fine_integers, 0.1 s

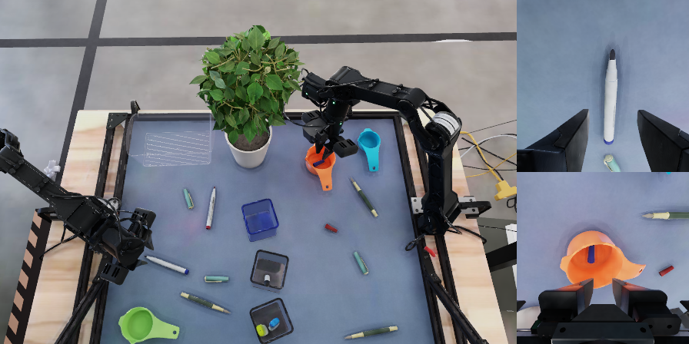R 198 -165 79, -38 14 -91, -83 -50 26, 25. L -87 309 62, -12 -32 -94, 94 -35 0, 33. Camera -295 29 1035, 41 -1 -91, -1 -100 1
19826,-16478,7902,25816,-15373,-6245,2508,-8693,30907,6196,23890,16647,-4170,3313

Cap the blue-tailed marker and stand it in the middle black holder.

19579,-17813,7893,25923,-15438,-5606,2522,-8842,30607,5512,23898,16585,-4184,3458
